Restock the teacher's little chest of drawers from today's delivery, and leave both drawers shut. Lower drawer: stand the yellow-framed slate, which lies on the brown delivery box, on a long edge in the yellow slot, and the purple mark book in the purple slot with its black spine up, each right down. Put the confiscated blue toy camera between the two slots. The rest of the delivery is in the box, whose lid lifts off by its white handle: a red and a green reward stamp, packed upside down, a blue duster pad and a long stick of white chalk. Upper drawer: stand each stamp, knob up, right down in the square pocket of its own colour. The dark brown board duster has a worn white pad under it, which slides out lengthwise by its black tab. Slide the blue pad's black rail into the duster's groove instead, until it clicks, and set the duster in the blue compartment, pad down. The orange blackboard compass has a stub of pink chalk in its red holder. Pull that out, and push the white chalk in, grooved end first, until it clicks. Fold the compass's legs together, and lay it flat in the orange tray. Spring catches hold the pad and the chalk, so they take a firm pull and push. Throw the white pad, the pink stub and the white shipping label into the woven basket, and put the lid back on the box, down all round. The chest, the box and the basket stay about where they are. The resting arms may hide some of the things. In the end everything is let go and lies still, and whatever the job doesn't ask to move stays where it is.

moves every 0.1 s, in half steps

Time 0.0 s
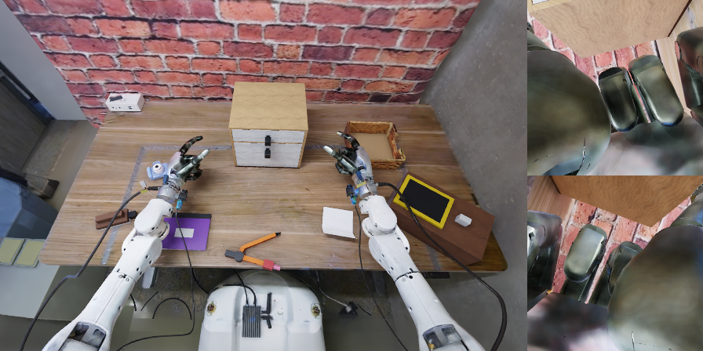C559 R554666381428467561448466421095e587643234 L451667379582473550465546582096e410644237

R496500496503498494500 L494502497502502507500
R494500492505494486500 L488504495503506514500
R489500482511488470494 L476508491507512531495
R485500475515484457494 L465510487510516545495
R479500473518480451494 L457508488512518549500
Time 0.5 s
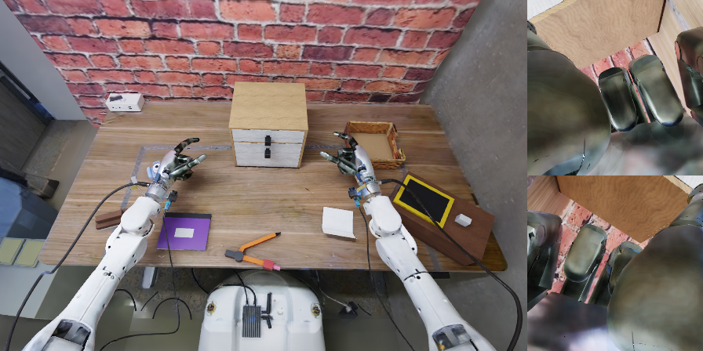C559 R551666377416482551450486414089e591641235 L447670376591492540464532588092e403639238

R478500471519478450500 L457510485511520550500
R479498473519478450495 L457512488511520553495
R479500473519478450500 L457510488509520555495
R475498474520478451495 L458510489508518553500
R475496474520478451500 L460508490509520552500
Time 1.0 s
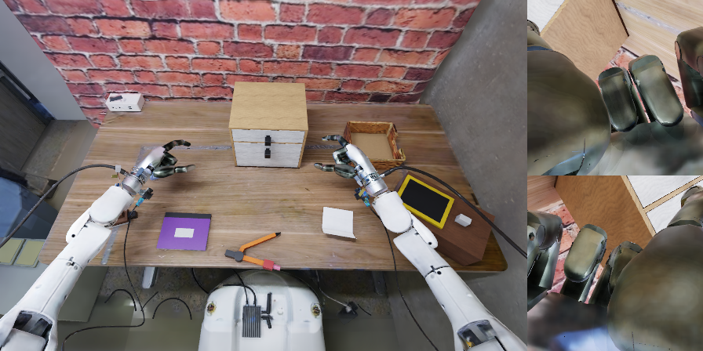C559 R545667369407516533470521407079e599634236 L436674372591534524471508595087e392629241

R475496477520478451494 L464508492509520552494
R475494480522478452500 L462508495508520553494
R472494483522476452495 L463508496507520555500
R472496486522476452500 L466506499505518554500
R470494491522476452494 L467506500505518554494
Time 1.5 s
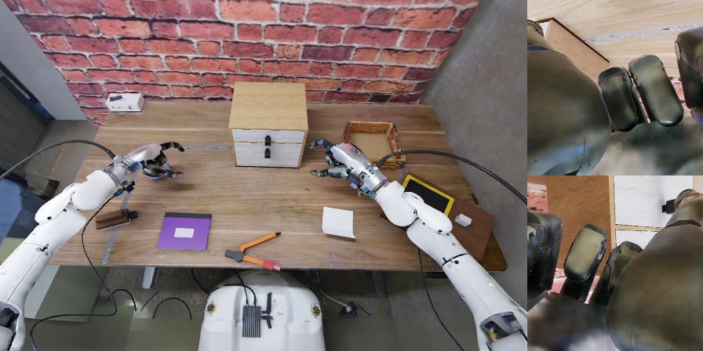C559 R538667364417551521505544411067e606627239 L427679370567573513488493599079e385619244

R469496496520478451500 L469508499504518555494
R467496500520478451495 L470508500502516554500
R467494500520478451500 L472508501502514554500
R466494501523478451494 L475508501501512555500
R465494503523478451500 L477508501498510555500
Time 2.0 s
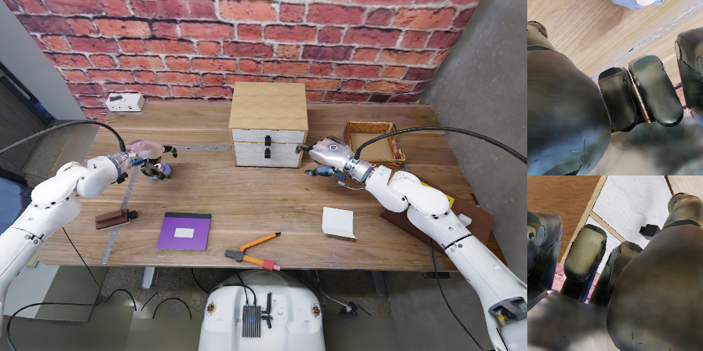C559 R531668364444580520544549425056e608621245 L417683369523597507505491599074e381612246

R465496503522480452495 L480508504498508555500
R465496506523480451500 L482508505498506555500
R463496504525480452495 L486510503498502552500
R459494503525480452500 L492510503498500550500
R458496505525480452500 L499510501498498541500
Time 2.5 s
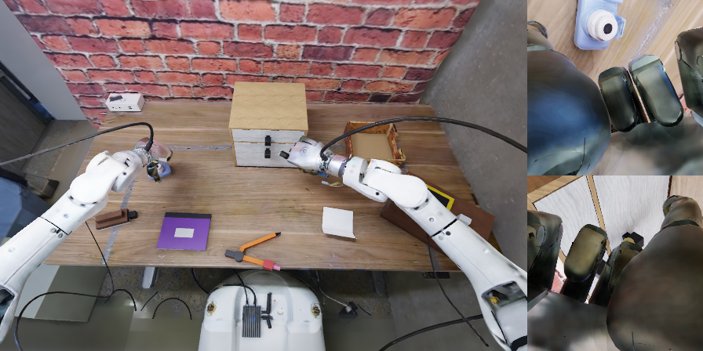C559 R523669365480593532575536444047e606618252 L409686370474596505509498600074e384612251

R455496505525480452500 L501510501497496533500
R455496505525482452500 L503506503498498523500
R455496505525482452500 L506504503499498513500
R455498508525482452500
R455498508526484451500
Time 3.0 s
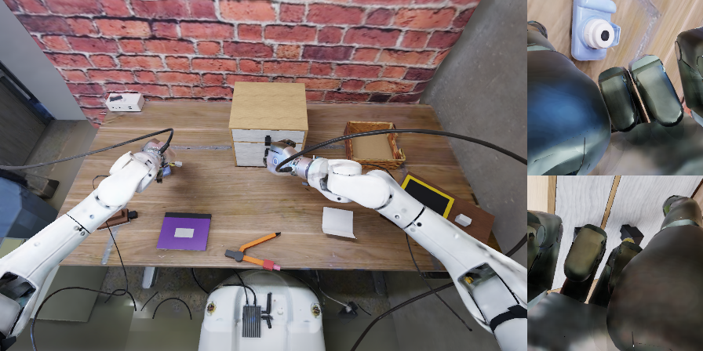C559 R515669368515584552592508461047e599617261 L409688370460591503507500600074e387614254

R455500508525484452500
R455500505523484454500
R465500506521488459500
R469502504517490467500
R479502502512494478500
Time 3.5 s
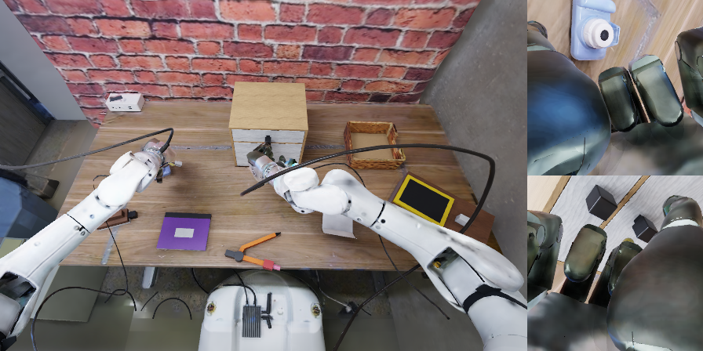C559 R506668370535564569594481470047e589617269 L409687370460591503507500600074e388614255

R489502500507496487500
R496502502503498494500
hold
hold
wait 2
R491516513
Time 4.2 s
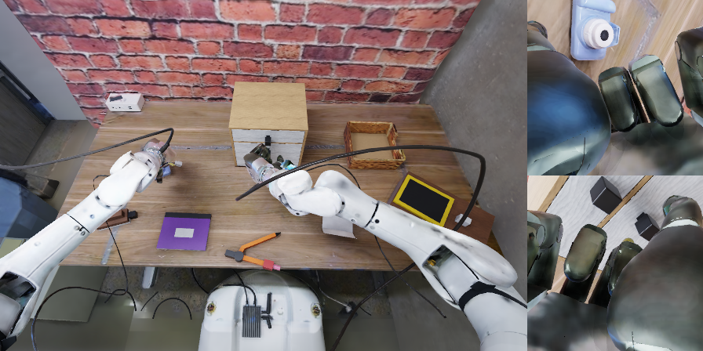C559 R505669371536561571593478471047e587618270 L409687370460591503507500600074e388614255

R481528523
R480532522
R490526520
R497520519
R501516517
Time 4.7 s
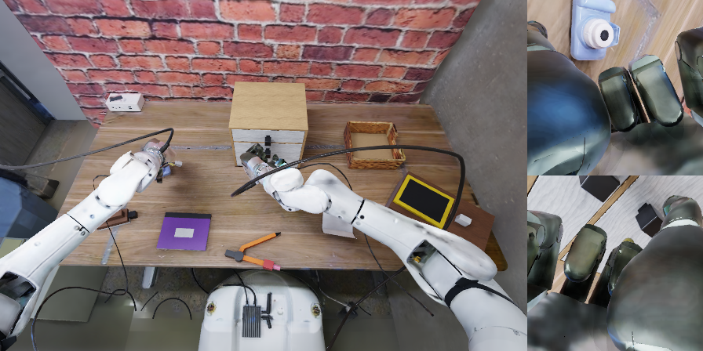C559 R502675376536561571593478471047e582619272 L409687370460591503507500600074e388614255

R499512513
R500510511
R503508511
R506508511
R506508511
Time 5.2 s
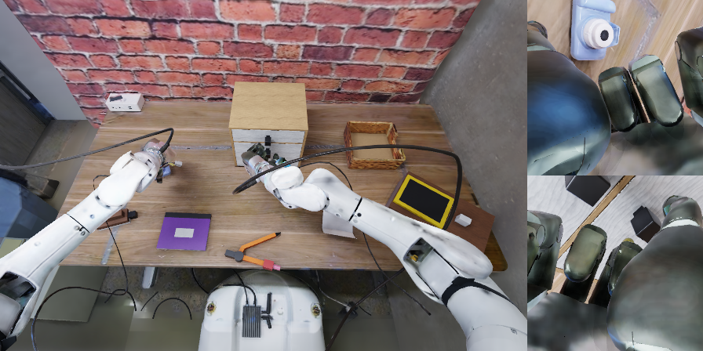C559 R502678379536561571593478471047e581619273 L409687370460591503507500600074e388614255

R503506508
R502502504500500500491
R499500501500500500491
R497500500500500500481
R499500499500500500481
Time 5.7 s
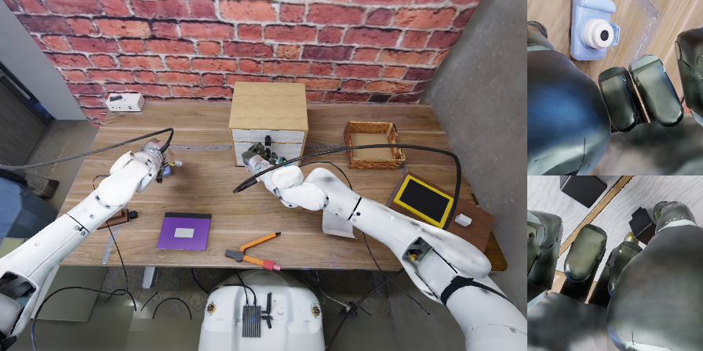C559 R503678379536561571593478471024e580619273 L409687370460591503507500600074e388614255

R500500500500500500484
R501500501500500500487
R501500501500500500491
R500500500500500500491
R500500500500500500491
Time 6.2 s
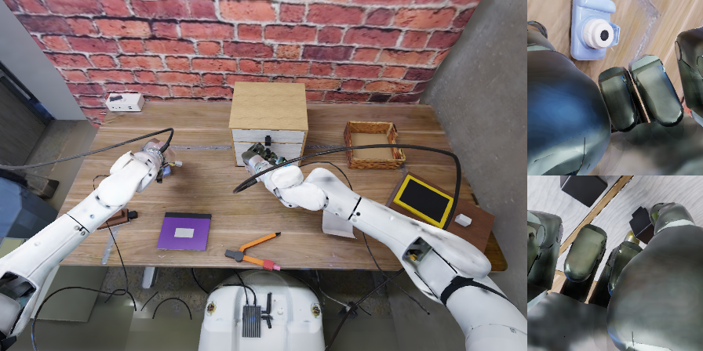C559 R502678379536561571593478471021e581619273 L409687370460591503507500600074e388614255

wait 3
R501500487
R500500473
R499500445
R498500422
R498500414
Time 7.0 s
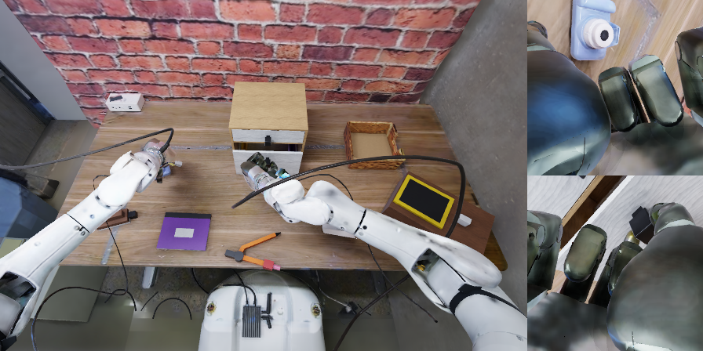C559 R502678367536561571593478471021e585621269 L409687370460591503507500600074e388614255

R498500414
R498500411
R498500411
R498500411
R498500411
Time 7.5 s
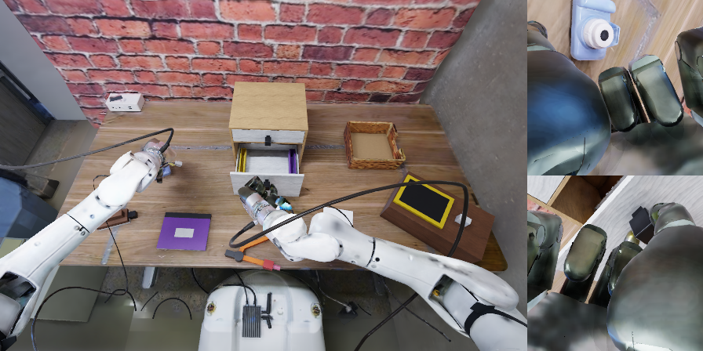C559 R501678346536561571593478471021e591625260 L409687370460591503507500600074e388614255

R498500422
R498502431
R499500450
R500500467
R501500484500500500527
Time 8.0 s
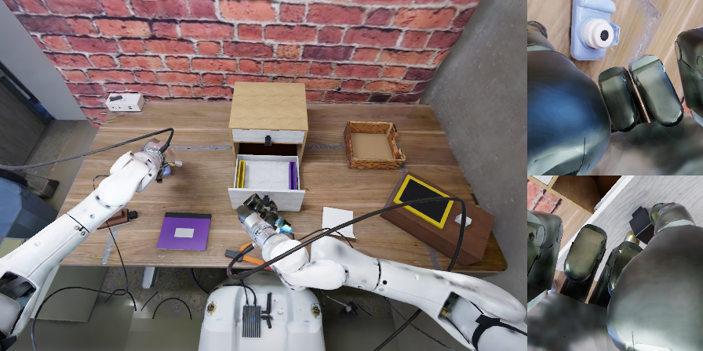C559 R501678333536561571593478471024e594628255 L409687370460591503507500600074e388614255

R501500496501500499527
R501502499500500500515
R500502497
hold
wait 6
R488482478 L498510511500488494500
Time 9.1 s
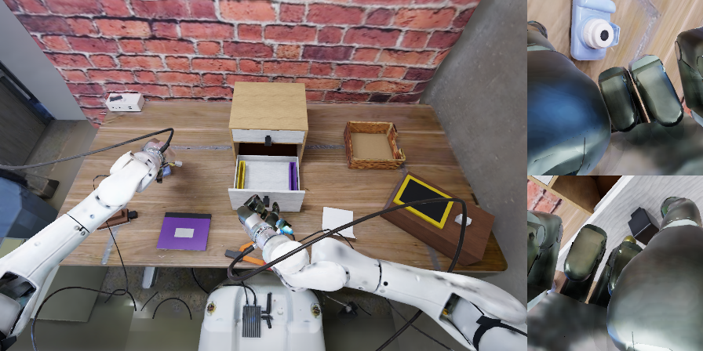C559 R501678332537561571593478471041e594628255 L409688371460592502506500600074e389615255

R477464457 L497520521502474489500
R477472468 L497524527502468486500
R490490488 L498524528502468486500
R503500500 L497524530502468486500
R500500500 L497524530502468486500
